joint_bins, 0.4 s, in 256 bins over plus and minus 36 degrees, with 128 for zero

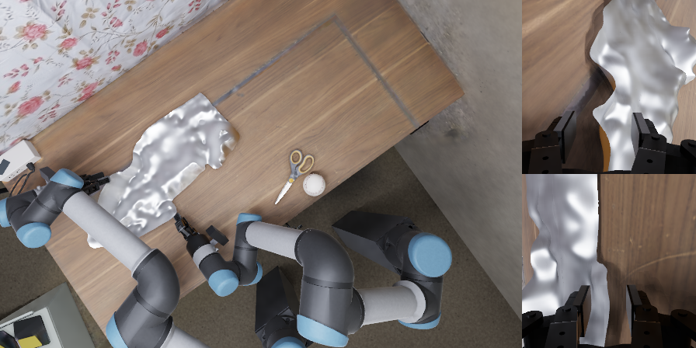R joints -134 -41 100 -196 -122 116, 509 294 44, 81 9 -58, -57 -7 -82, 28. L joints -164 -20 26 -63 -139 75, 768 415 78, -14 -82 -55, -62 -36 70, 42. Camera 412 47 1429, 5 -4 -100, -59 -81 0

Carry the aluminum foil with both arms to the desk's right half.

127 131 125 127 129 127 83 128 124 138 121 128 128 126
